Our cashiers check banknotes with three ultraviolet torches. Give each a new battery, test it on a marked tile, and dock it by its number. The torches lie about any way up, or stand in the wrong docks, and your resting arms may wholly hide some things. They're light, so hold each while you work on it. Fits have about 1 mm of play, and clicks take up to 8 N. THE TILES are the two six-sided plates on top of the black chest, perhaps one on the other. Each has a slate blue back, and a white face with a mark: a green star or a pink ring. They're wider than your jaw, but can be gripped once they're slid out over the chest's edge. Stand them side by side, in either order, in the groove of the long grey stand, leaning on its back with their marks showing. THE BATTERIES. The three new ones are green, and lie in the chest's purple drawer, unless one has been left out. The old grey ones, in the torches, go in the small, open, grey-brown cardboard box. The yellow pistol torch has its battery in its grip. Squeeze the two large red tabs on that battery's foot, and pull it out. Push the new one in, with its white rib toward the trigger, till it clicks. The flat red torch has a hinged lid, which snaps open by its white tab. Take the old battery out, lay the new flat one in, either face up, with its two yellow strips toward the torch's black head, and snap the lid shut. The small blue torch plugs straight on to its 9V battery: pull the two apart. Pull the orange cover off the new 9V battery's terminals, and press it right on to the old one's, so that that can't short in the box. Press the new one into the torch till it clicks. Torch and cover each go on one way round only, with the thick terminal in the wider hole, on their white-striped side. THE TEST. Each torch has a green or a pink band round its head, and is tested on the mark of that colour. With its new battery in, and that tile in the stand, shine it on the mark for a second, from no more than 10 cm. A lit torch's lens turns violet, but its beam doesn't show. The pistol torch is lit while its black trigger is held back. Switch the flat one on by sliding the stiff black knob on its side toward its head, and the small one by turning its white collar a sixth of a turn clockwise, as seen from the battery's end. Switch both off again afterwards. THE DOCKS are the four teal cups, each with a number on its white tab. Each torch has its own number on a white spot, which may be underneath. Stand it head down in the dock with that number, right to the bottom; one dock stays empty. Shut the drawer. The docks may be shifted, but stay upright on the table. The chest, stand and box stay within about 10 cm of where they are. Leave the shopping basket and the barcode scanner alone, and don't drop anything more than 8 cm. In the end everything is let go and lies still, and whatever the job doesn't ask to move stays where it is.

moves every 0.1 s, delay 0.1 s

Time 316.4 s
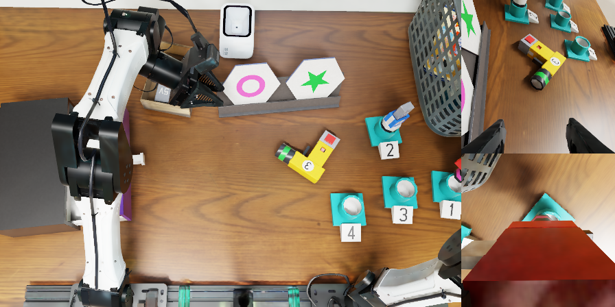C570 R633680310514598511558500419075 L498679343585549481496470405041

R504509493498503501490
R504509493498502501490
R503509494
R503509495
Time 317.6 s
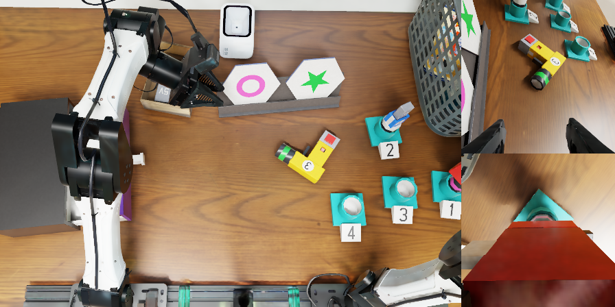C570 R633687308513599508557499418075 L498679343585549481496470405041

R501509498
R502510499
R502512499
R502512498
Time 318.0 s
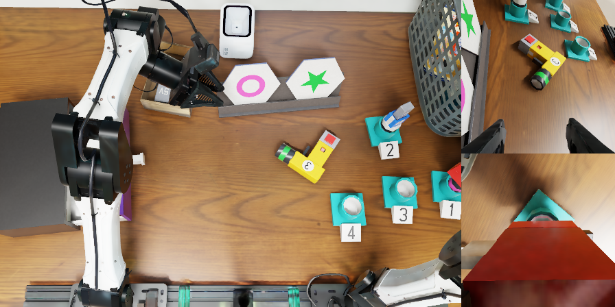C570 R633689308513599508556500417075 L498679343585549481496470405041

R502513498
R502514499
R502513499
R502514499
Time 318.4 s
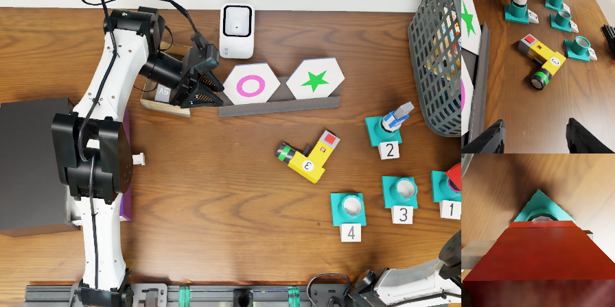C570 R634691308513599509556500417075 L498679343585549481496470405041

R503515500
R503514500
R503515500
R503516500
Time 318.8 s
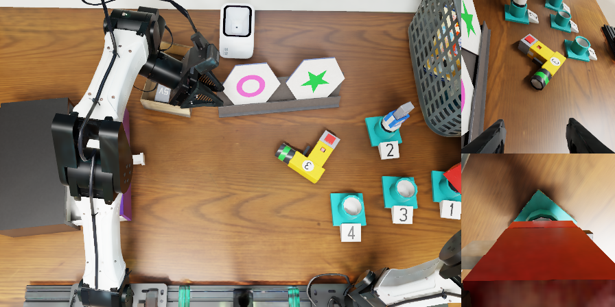C570 R634693308513599509556500417075 L498679343585549481496470405041

R503516500
R500500500500500500490
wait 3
R501501500500500500523
R501501500500500500523
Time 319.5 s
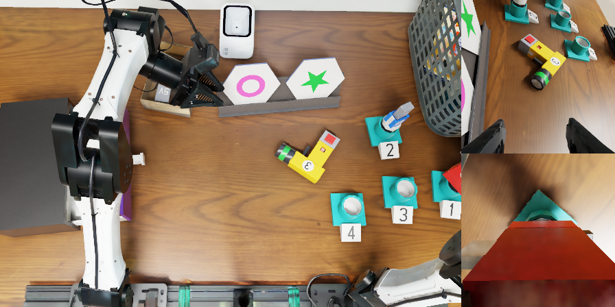C570 R634693308513599509556500417077 L498679343585549481496470405041

R500501500500500500520
hold
hold
hold
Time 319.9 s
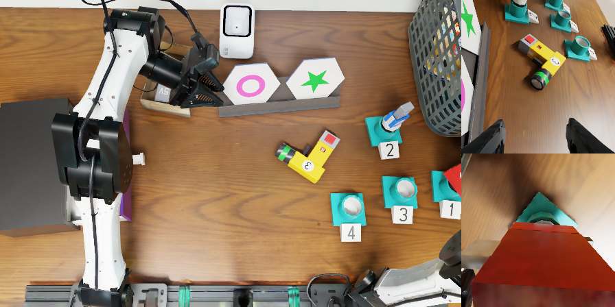C570 R634693308514599509556500417097 L498679343585549481496470405041

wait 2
R495492496
R490483493
R485473490
R485467491
R481465493503501496500
R477466495504501495500
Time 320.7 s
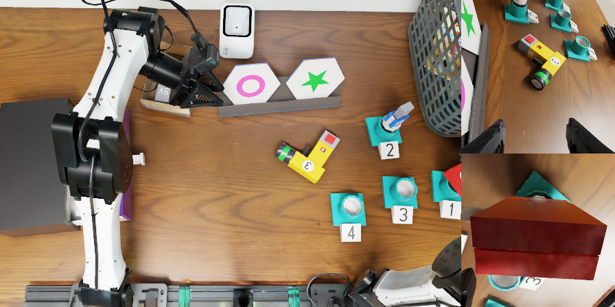C570 R629688303512599507556499417097 L498679343585549481496470405041

R470472503506501491500
R465481508508503487500
R467492508506504489500
R469496510506506488500
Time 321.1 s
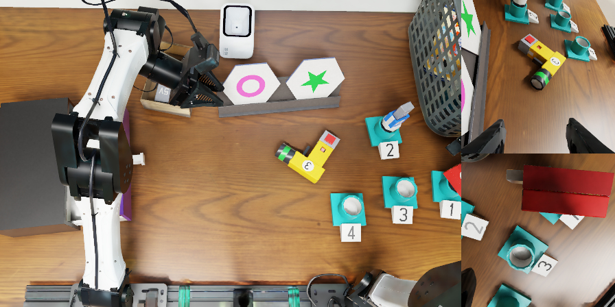C570 R618677304522596516557500418097 L498679343585549481496470405041

R470499512507508486500
R472499511506508487500
R476500514507509486460
R479503520508510484460
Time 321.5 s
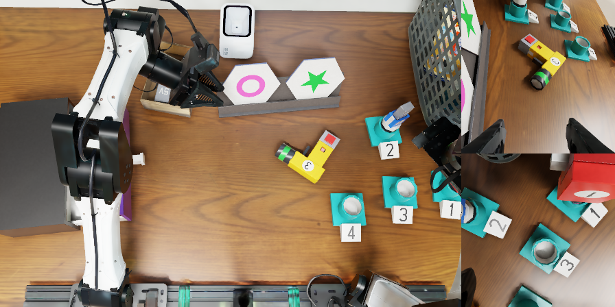C570 R605676309535591524557500418087 L498679343585549481496470405041

R481506521507510485472
R486508523507510485490
R491511529507510485495
R491517532505509485500
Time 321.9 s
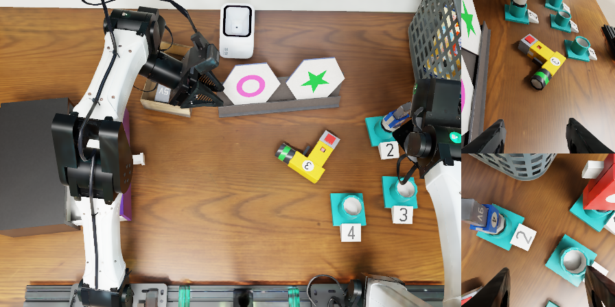C570 R597677319548581532554502416049 L498679343585549481496470405041

R496516521502508489500
R496515521502508488500
R495513525504507487500
R492515530504505487500
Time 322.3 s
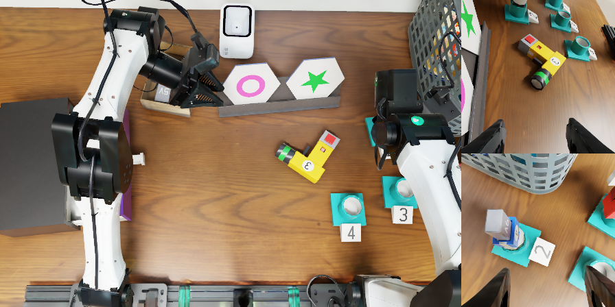C570 R593681328558574534549501413049 L498679343585549481496470405041

R494511526503505488500
R500508522503505490500
R504505521504504492500
R506504518504503494500
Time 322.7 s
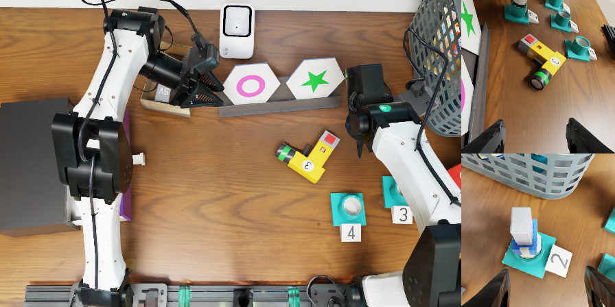C570 R591687335566567534547499412049 L498679343585549481496470405041

R505504515502502495500
R505506512500502495500
R505507512499501495500
R504506512500501495500
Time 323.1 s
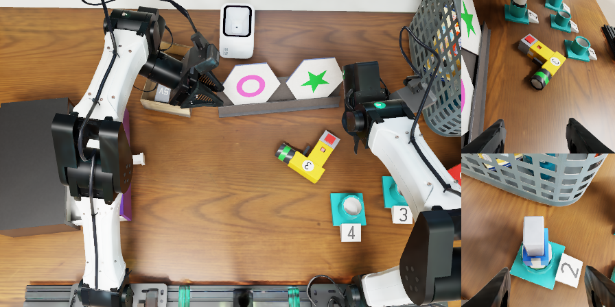C570 R592688338568564535546501411049 L498679343585549481496470405041

R504505512500501496500
R505505510499501496500
R504504508499500496500
R504502507499500496500
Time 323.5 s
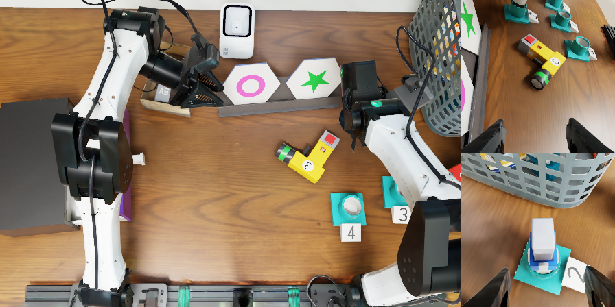C570 R592690341569563536545502411049 L498679343585549481496470405041

R504502505498501496500
R504503503497501497500
R504503504498501497500
R503503504498501497500
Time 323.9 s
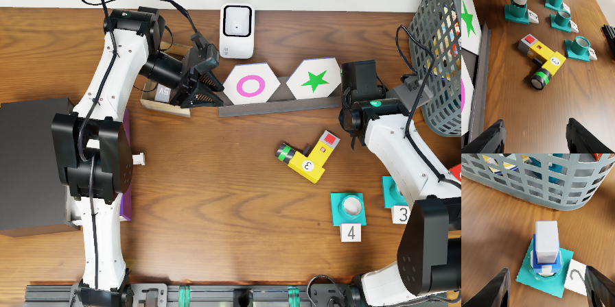C570 R592690341569562537546502411049 L498679343585549481496470405041

R503502503
R502499502
R502498501
hold
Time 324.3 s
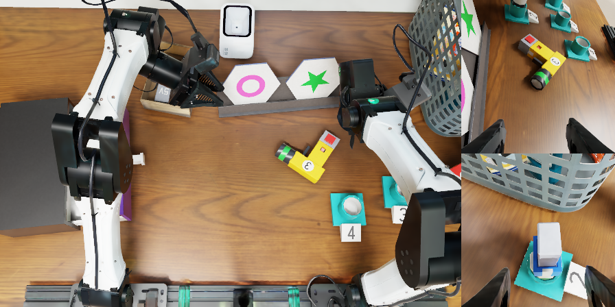C570 R593690342571561535545499411049 L498679343585549481496470405041

hold
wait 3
R506506503500500499500
R511510505501499499500
R513513504500499498500
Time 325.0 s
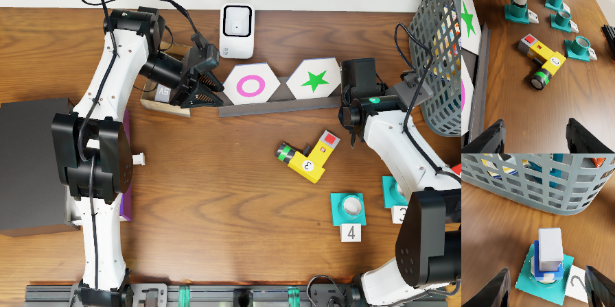C570 R593690343571560536545500411049 L498679343585549481496470405041

R509514497497498498500
R506517496495498499500
R506516496496499500500
R507515497497499500500
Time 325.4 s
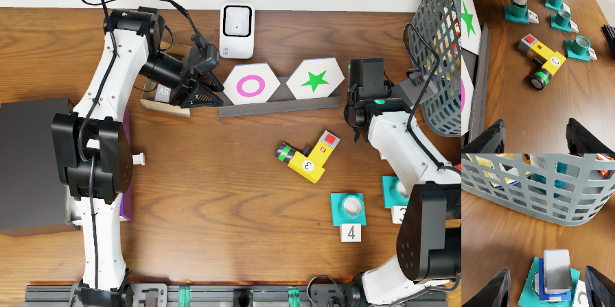C570 R597691346573558538545502411049 L498679343585549481496470405041

R506515497497499501500
R505516497496498501500
R504517497497498501500
R502516497497498502500
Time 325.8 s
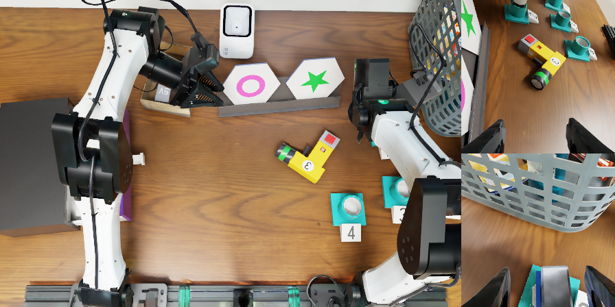C570 R601692347574557537544501410049 L498679343585549481496470405041

R499515495496498502500
R497513495497498502500
R496512496497498502500
R496512496498498502500
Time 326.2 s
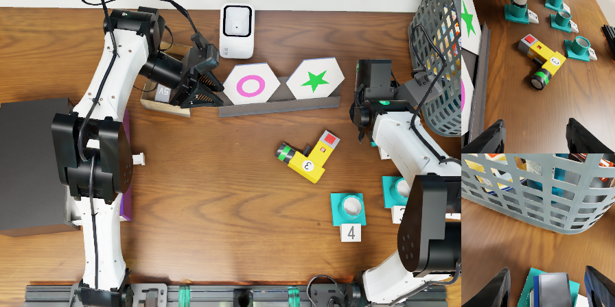C570 R602693347574557537544500410049 L498679343585549481496470405041

R496511496498498502500
R497509496498499502500
R497505498
R498503499
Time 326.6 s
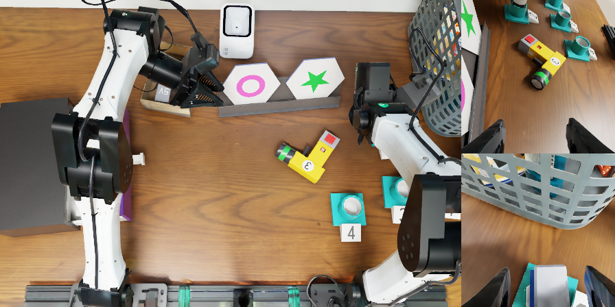C570 R601696346573558537545499411049 L498679343585549481496470405041

R499503499
R499502499
hold
hold
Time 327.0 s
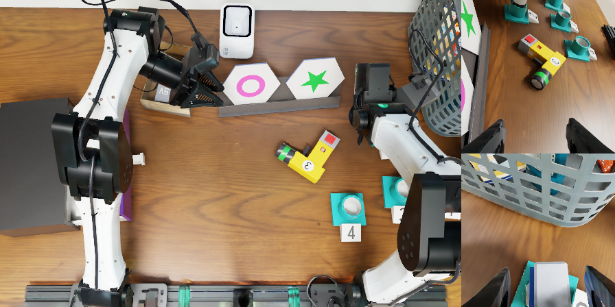C570 R601696346572559536546499411049 L498679343585549481496470405041

hold
R500500500500500500460
R500500500500500500460
R500499500500500500473
R500499500500500500483
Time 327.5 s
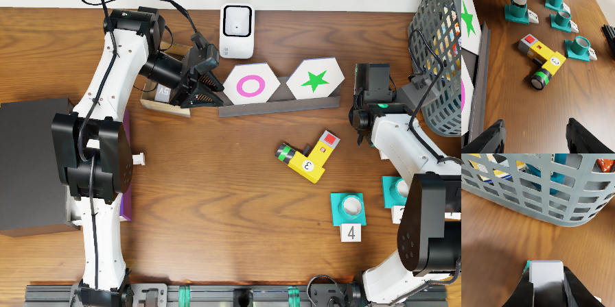C570 R601696346572559536546499411018 L498679343585549481496470405041

R500499500500500500483
R500499500500500500483
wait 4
R500493500 L512497490499499499531
R500487500 L523493481499498498531
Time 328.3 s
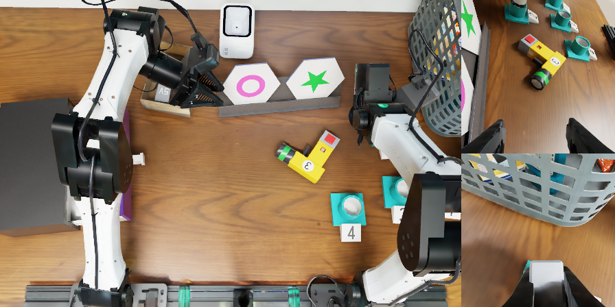C570 R601696346572559536546499411018 L498680343585549482496470405050

R500486502 L521489479497497498514
R500482503 L528477472496497496500
R500478504504500500490 L531475471497497495500
R500474504504500500490 L533477467494496495500
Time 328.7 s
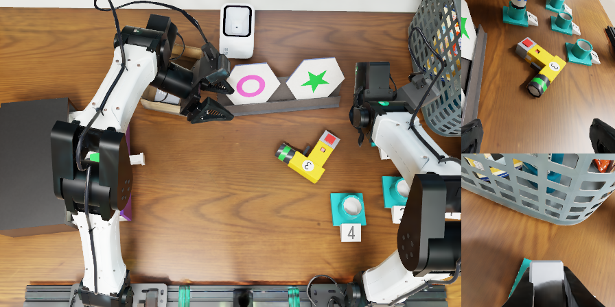C570 R601696345572560534545496411018 L504681339586548485498473404072

R500471505505500500490 L536477464493496495500
R500467506507500499490 L535478463491496495500
R501463507508500499490 L533479463490495495500
R501456506508499499490 L533481463489495496500
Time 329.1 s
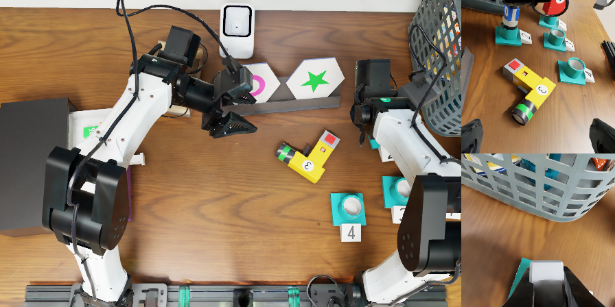C570 R600695344571562532546493411018 L516676330589544488499476403072

R500450506509498500490 L532483463488495497500
R499446505509498500490 L532485464488495498500
R495450501509494503490 L531487466489494499500
R491457498509491506490 L530489467490494499500
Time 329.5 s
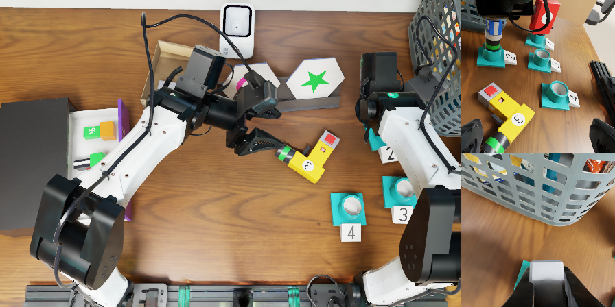C570 R600688343570563533547494412018 L528671320592538488499472404072

R488463495508488509490 L529490468491493499500
R486470490506486511490 L532495474492494500500
R485477486504485512490 L535501480492494501500
R486482488504486510490 L530504487494494502500
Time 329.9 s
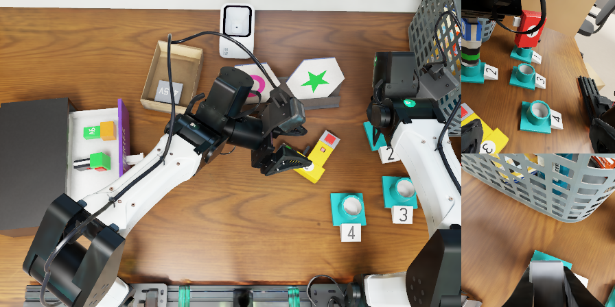C570 R596680340559568543556504417018 L539667310594533488499469405072

R483481487505484512490 L517508493494494503500
R481480485505482514490 L506511499495495503500
R478477483505480515490 L501511502497496503500
R475475484506479516490 L501510501498497503500
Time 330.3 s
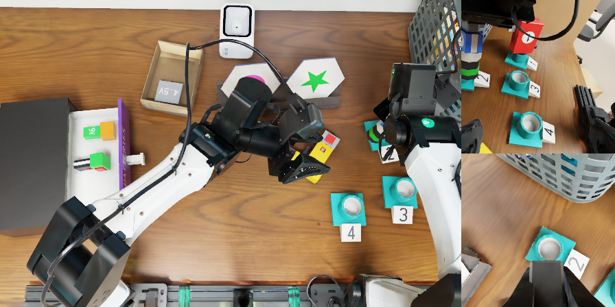C570 R591677335542575550566513426018 L545666308594533490502466406072

R473477484506478517490 L501509501498498502500
R472478484506477517490 L501509500498498502500
R471478483506476517490 L501508499
R470477483507475517490 L501505499
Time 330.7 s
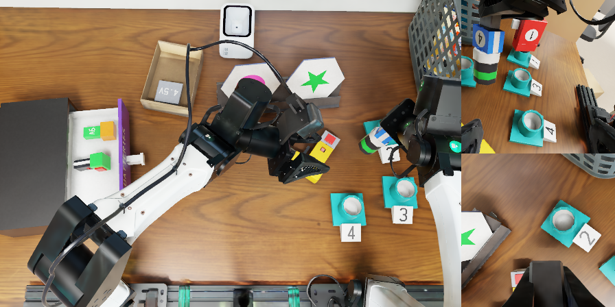C570 R586673328522580556573524437018 L545667308594534491504465407072

R469476484507475518490
R467474485508475518490
R474475493509481513490
R475470495511482511490
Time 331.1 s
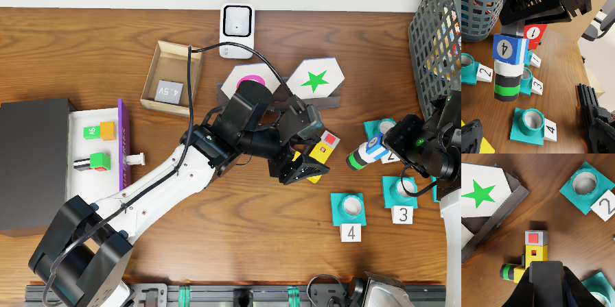C570 R579672320494583556578539451018 L545669308593535492505464407072

R478469494511483511490
R480468493512483510490
R484468499513487507490
R485469500513488506490
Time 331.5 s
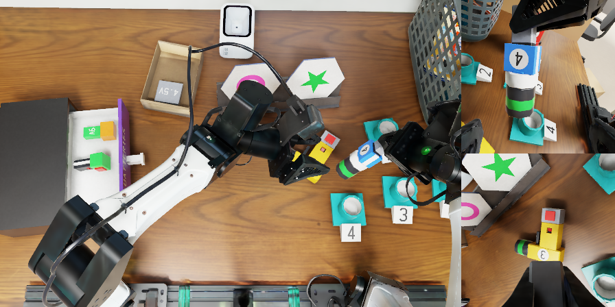C570 R574670316477581554578548460018 L545669308593535492505464407072

R486470500511489506490
R487471499511490505490
R488472500511490505490
R489473499511490505490
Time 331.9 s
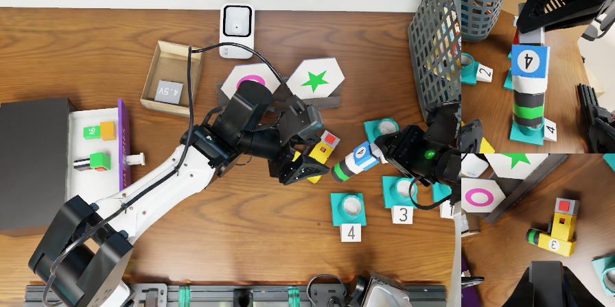C570 R571668314468578553577554467018 L545669308593535492505464407072

R489473499511490505490
R490474500511491504490
R492476502511493503490
R494477504510495502490
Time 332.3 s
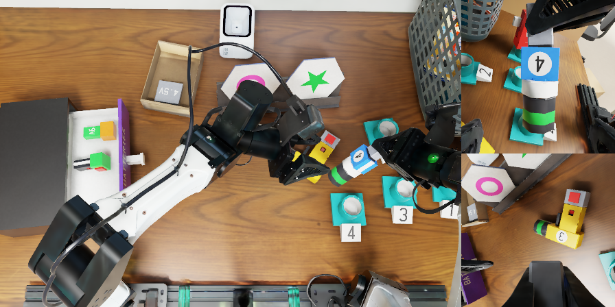C570 R570666313462576552576558472018 L545669308593535492505464407072

R495478504509496501490
R496479504509497501490
R496480505509497501490
R496480504509497501490
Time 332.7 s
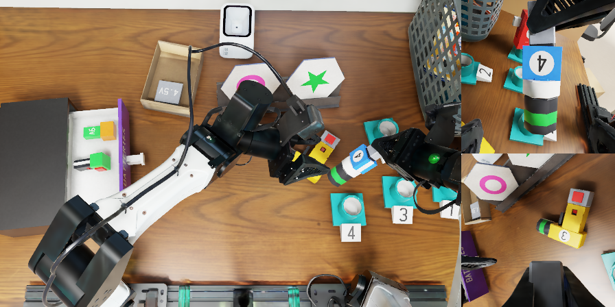C570 R569665313460575553576559473018 L545669308593535492505464407072

R497483504508497500490
R498487502506498500490
R499493501504499500490
R500498501
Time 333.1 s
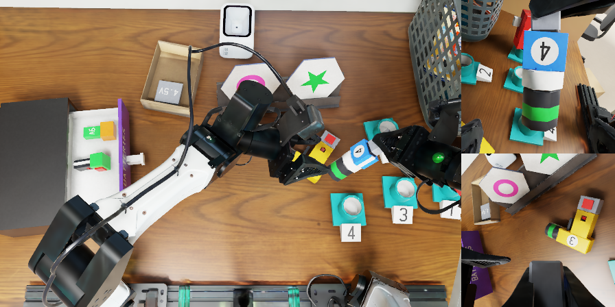C570 R568661313458571557576561479018 L545669308593535492505464407072

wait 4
R500502500
R500502499
R500502499
R500502499
R500502499
R500502499
R500502499
R500502499
R500502499
R500502500
R500502500
R500502499 L511499499503501495500
R500502499 L521498499506503491500
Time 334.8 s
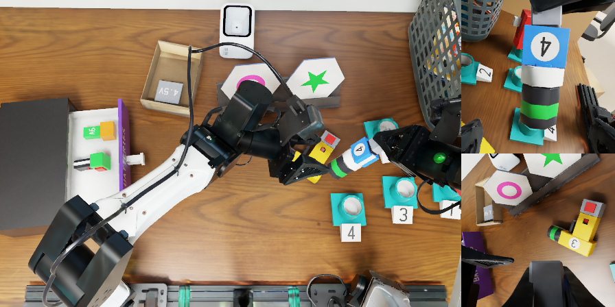C570 R568660314458570558577561481018 L545669308593535492505464407072

L517503497502502494500
L515508496498501498500
L514505498
L516504499498500498500
